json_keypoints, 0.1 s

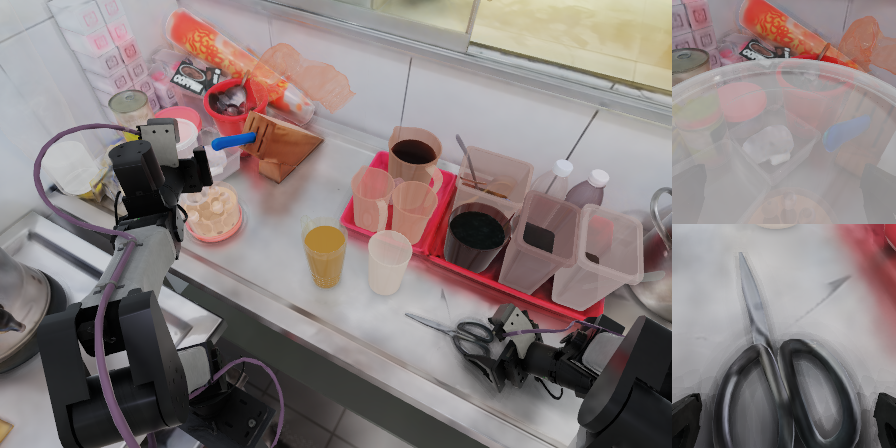R 332 -158 22, 18 81 -55, 98 -22 1, 89. L 293 475 255, 81 53 -24, 55 -84 0, 79. Camera -60 -49 767, 54 29 -79, 48 -88 0
{"right": {"points": [309.6, -255.5, 88.8, 278.7, -146.4, 21.8, 384.8, -169.8, 22.9]}, "left": {"points": [195.9, 411.2, 283.5, 320.6, 433.7, 255.1, 266.1, 516.8, 255.4]}}

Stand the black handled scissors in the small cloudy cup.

{"right": {"points": [314.2, -249.6, 79.4, 279.9, -140.3, 14.0, 387.3, -162.2, 13.0]}, "left": {"points": [204.9, 438.9, 284.8, 326.8, 476.6, 262.8, 264.8, 551.6, 262.7]}}
